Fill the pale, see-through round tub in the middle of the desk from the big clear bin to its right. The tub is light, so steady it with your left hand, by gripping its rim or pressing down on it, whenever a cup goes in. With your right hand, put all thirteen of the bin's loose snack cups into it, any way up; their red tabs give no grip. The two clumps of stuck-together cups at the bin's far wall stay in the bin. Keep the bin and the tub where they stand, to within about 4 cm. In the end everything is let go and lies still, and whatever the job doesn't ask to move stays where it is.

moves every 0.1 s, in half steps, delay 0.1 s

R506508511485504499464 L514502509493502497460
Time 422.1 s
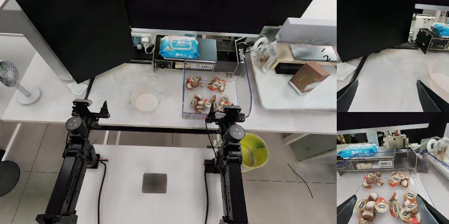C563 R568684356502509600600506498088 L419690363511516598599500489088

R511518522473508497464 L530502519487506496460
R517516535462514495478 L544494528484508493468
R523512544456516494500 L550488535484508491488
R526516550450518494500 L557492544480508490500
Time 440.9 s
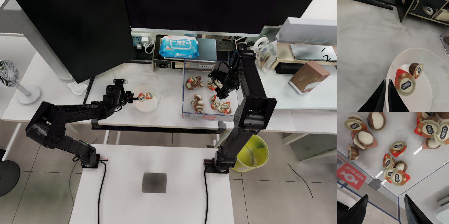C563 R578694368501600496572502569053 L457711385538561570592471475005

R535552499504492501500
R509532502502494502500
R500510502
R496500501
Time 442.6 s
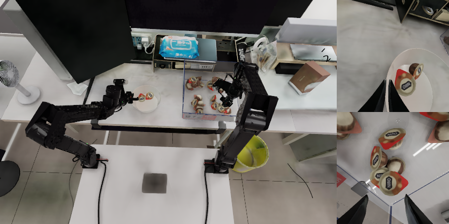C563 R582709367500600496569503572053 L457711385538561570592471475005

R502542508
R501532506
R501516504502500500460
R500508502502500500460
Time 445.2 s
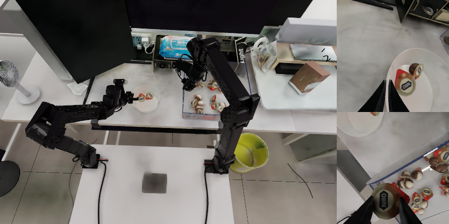C563 R521678371483598500558511581035 L457711385538561570592471475005

R377554508500502512490
R384570511505500513490
R394586513505500513490
R401594515505498513490
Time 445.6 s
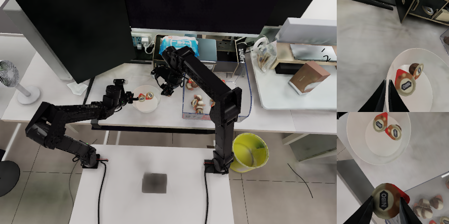C563 R499692372476597499556514582035 L457711385538561570592471475005

R413596515505498513490
R423592515505498513490
R440576514504500511490
R451566512504502509490
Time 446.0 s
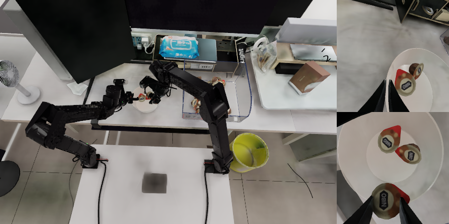C563 R486711373471596499552517583035 L457711385538561570592471475005

R465546509504502507490
R473534507
R485516507503502504514
R494508503500502502513
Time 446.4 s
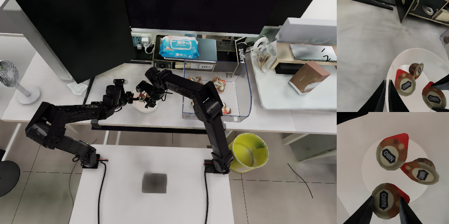C563 R480718373468595500552517584037 L457711385538561570592471475005

R500504502500502500509
R507504505
R507504505
R507506505
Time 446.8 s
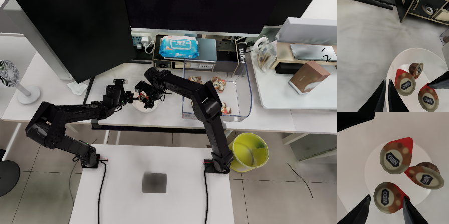C563 R480718373467594500551518584046 L457711385538561570592471475005

R507504505
R507504505
R507504503
R507504503
R507502503
R504502501
R504502501
R504502501
R504502501
R504502501
R504502501
R504502501
R504502501
R504502501
R504502501
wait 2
R516472501
R531444500
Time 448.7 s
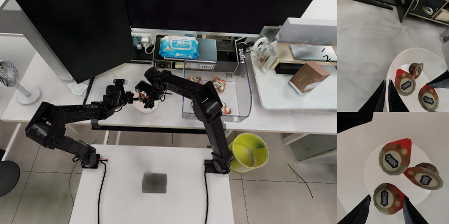C563 R480718373467594500552518583046 L458711385538561570592471474005

R553408500499502494500
R558382495499502494500 L496500503
R563372490499500496508 L494500503
R565372487498498498508 L494500503
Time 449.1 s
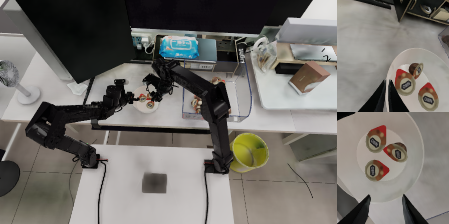C563 R497701376478598501560512579049 L458711385539561569592471474005

R571382490498496500500 L496500503
R580390490498496498500
R593412494498496498500
R602430498498496500500
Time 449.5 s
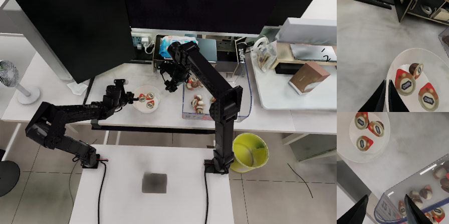C563 R518683377486599500564509576053 L458711385539561569592471474005

R607464506498496500500
R608490509500496500500
R602516513502496500500
R599530517504496501500
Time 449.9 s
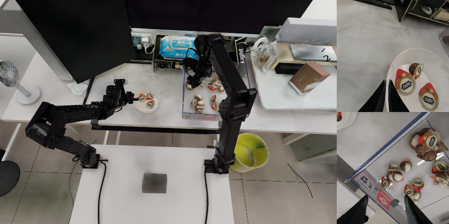C563 R545682378494600495568507573053 L458711385539561570592471474005

R588548523508494500500
R581560527510494500500
R556570528510494500500
R538576529511496502500
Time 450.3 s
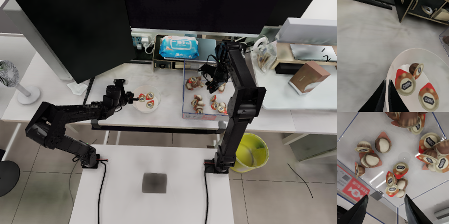C563 R568696379501600493571504571053 L457711385538561570592471474005

R509566527511496504500
R491554526511496504500
R476522525512494508500
R472502522510494510500
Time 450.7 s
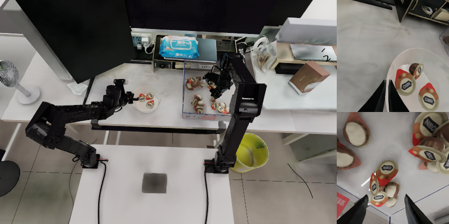C563 R573708380505600493572501570053 L457711385538561570592471474005

R469492520510494510500
R469490518508494511500
R471490518508494511500
R471490516508494511500
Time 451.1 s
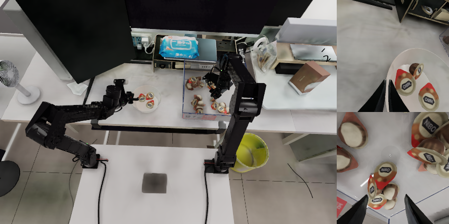C563 R572708381505600494571501570053 L457711385538561570592471474005

R476494513508494509500
R485494509505496505500
R493494505
R496496501
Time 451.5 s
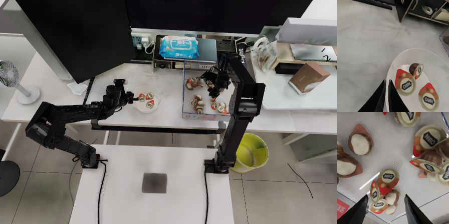C563 R570708382501600497570501572053 L457711385538561570592471474005

R498498500
hold
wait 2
R496524501
R494550499
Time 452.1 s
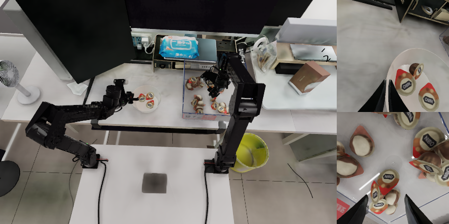C563 R569708382501600497569501572053 L457711385538561570592471474005

R496560501
R501560504
R501546504
R501536504
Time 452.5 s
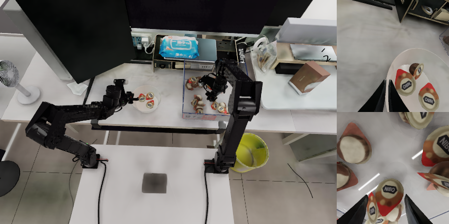C563 R568718382501600497569501573053 L457711385538561570592471474005

R500520502500502500460
R500512500500502500460
R502508498500502500473
R502506498500500500482
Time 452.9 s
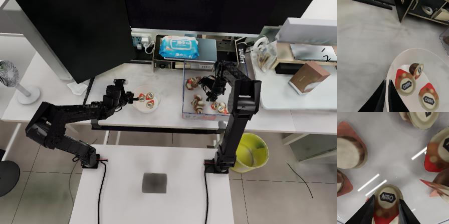C563 R568720382501600498569501573032 L457711385538561570592471474005

R500506498498500500482
R500506498498502500482
R502506498
R500506498
R500504500
R500504500
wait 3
R496470499
R492438500500502502490
R473398497503510504490
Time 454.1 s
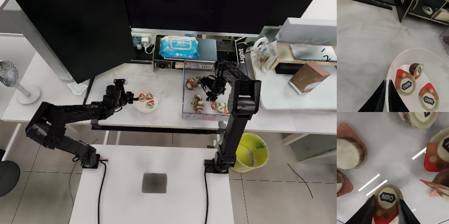C563 R568717382500600497570502572032 L457711385538561570592471474005

R454372495505516503490
R431370491503520506490
R418378486501522506490
R402392480501524506490
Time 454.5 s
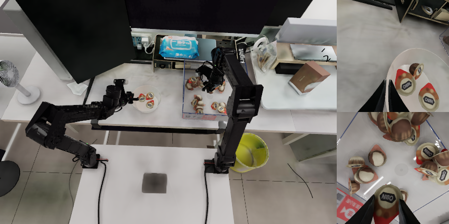C563 R556695383498600500577502564032 L457711385538561570592471474005

R392402480501526506490
R382422480501526506490
R374442480501528504490
R368472481501528504490
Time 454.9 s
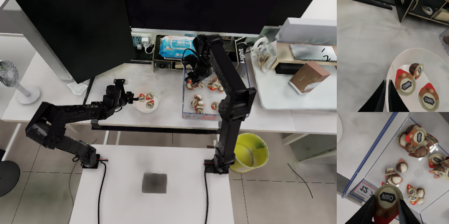C563 R532680381494600502585504553032 L457711385538561570592471474005

R368492481503528506490
R376526490503528506490
R382550501505528505490
R392574511507528505490
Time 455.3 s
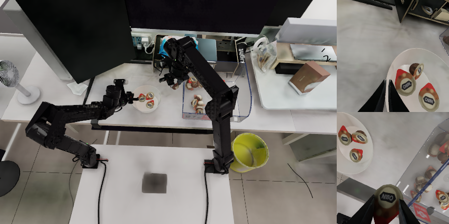C563 R507686378492600502592506540032 L457711385538561570592471474005

R403586513509528504490
R420588518509526506490
R430586520511524506490
R449574520511518506490
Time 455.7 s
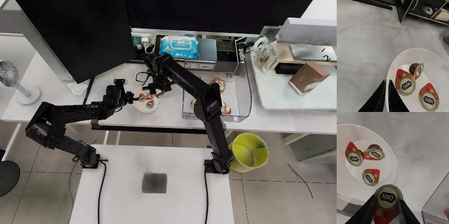C563 R490706378491599504596508526032 L457711385538561570592471474005

R461562520509514504490
R475540519507508505490
R485528515507504503490
R492508512506502501514
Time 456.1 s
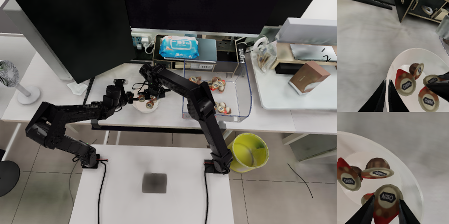C563 R485718379489599506598509520032 L457711385538561570592471474005

R496496509506500501513
R500490508506500499509
R508492509
R508490509
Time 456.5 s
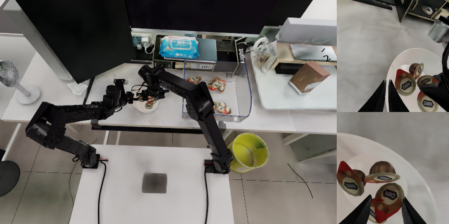C563 R483719379488599507597510520042 L457711385538561570592471474005

R508490509
R508492509
R507494505
R505494503
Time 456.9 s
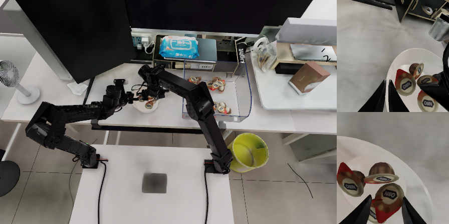C563 R484719380489599508597510520042 L457711385538561570592471474005

R505496503
R505496503
R504498501
R504498501
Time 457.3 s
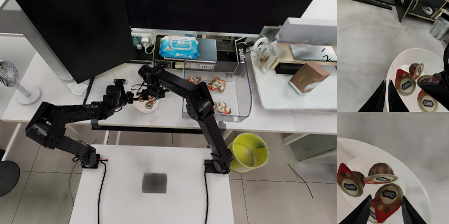C563 R484718380489599509598509520042 L457711385538561570592471474005

hold
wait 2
R509470494
R517438491
R528400488498512502500
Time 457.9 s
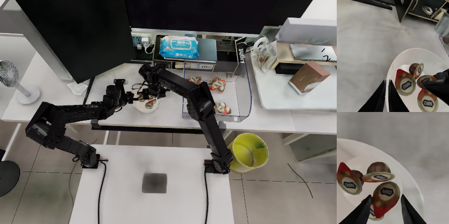C563 R487713380491599509598507519043 L458711385538561570592471474005

R530380486497520507500
R541374480493526507511
R554380475491528508511
R579402476487530507506
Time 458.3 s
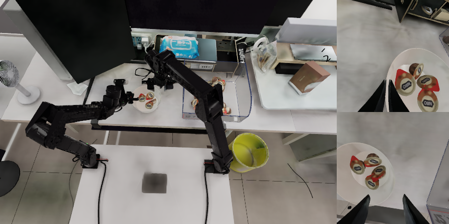C563 R498690379492599510600507503052 L458711385538561570592471474005

R596418479485532507500
R613446484480532504500
R620468487476530505500
R617506483472528503500
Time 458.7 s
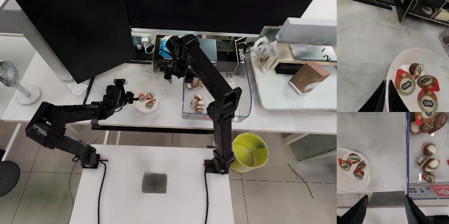C563 R522677377495600501597505478053 L458711385538561570592471474005

R612534478470526502500
R590568468467526500500
R572588463467528498500
R544598465471526498500
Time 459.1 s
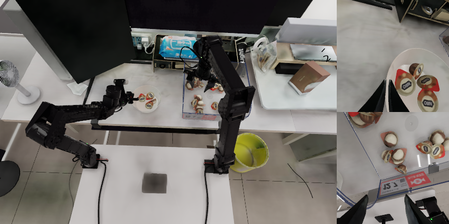C563 R545688369498598479591493459053 L457711385538561570592471474005

R524598469473524497500
R504580477479520498500
R493566485483516497500
R485536495492510502500
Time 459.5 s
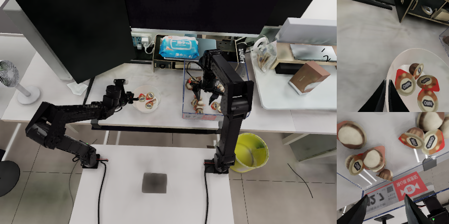C563 R551703363500594465584481450053 L457711385538561570592471474005

R484516501499506504500
R484506503501502506500
R484504503
R484502503
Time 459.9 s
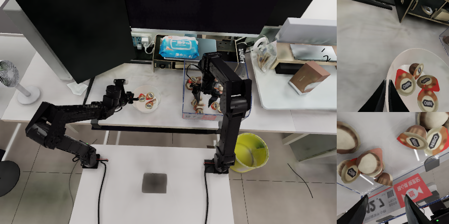C563 R551705363500593464583480449053 L457711385538561570592471474005

R484502503
R486502503
R490502502
R496502501
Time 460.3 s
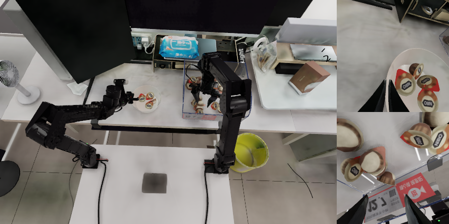C563 R549705363498593464584482448053 L457711385538561570592471474005

hold
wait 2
R494526491
R488552480
R489560478
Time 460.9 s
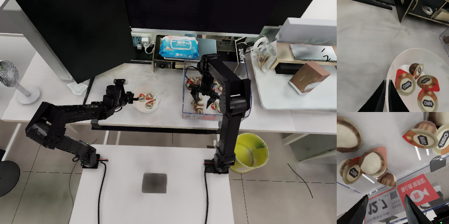C563 R548712360498592462584481449053 L457711385538561570592471474005

R493554483
R498540490
R499528494
R500512498502500500460
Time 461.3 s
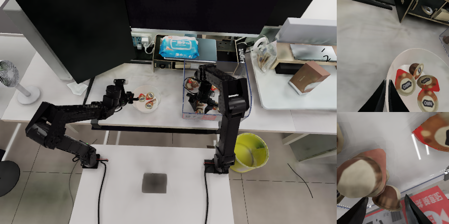C563 R547719358498593463584482448053 L457711385538561570592471474005

R500502498502500500460
R500500498502500500474
R500500498500500500479
R500498498500500500479
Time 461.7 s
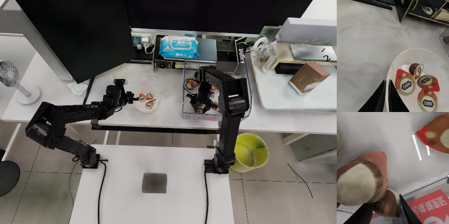C563 R547720358498593464583482448035 L457711385538561570592471474005

R500498498500500500479
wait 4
R498468511502502502490
R496438521
R488404533512510508490
R480388534516516511490
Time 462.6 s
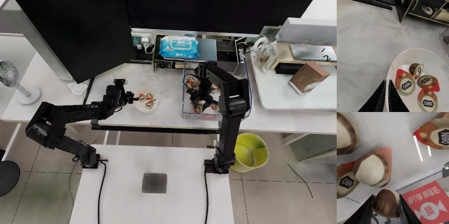C563 R545707363493595470582488444035 L457711385538561570592471474005

R462378536517520515490
R450378536518520517490
R428388528516520517490
R411396524515522515490
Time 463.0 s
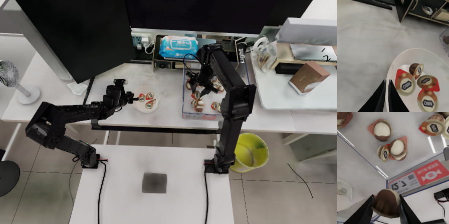C563 R536687371482597483576503435035 L457711385538561570592471474005

R385434508511522514490
R369472499507524513490
R361504497505524513490
R360518503509526513490
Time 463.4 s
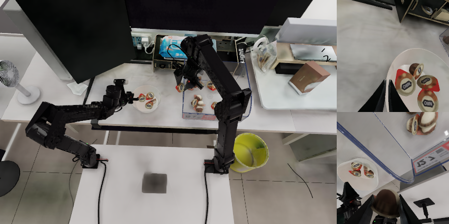C563 R512678370473596492567513427035 L457711385538561570592471474005

R366540504506526509490
R371558507504526507490
R384582511501526506490
R395594515499526506490
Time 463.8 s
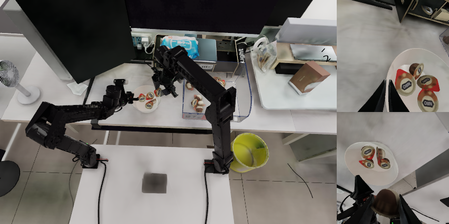C563 R488689368469595497556516418035 L457711385538561570592471474005

R411600515499524504490
R426600517501522504490
R442586515501518504490
R454574517503514504490
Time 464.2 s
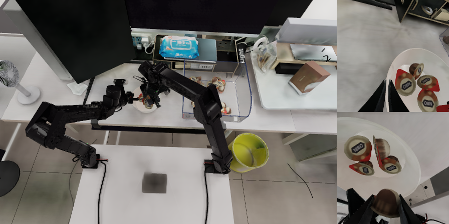C563 R474709368468595498545513412035 L457711385538561570592471474005

R468554514502508502490
R476540513
R486520511504502501514
R492508510505500503513
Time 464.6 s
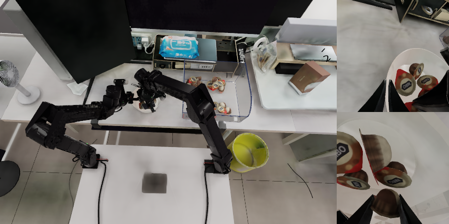C563 R469717369468595499542513410041 L457711385538561570592471474005

R496502509504500501509
R497500507
R497500507
R497500507
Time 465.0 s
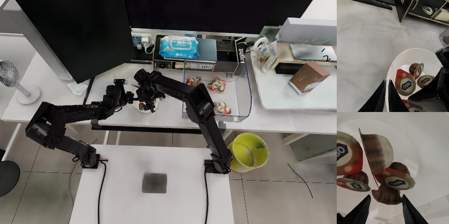C563 R470717369468595499542514410046 L457711385538561570592471474005

R495498507
R497500505
hold
hold
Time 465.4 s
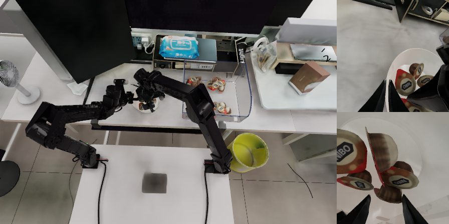C563 R469717370467594501542515410046 L457711385538561570592471474005

hold
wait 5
R514470499
R526440499
R551402498495508497500
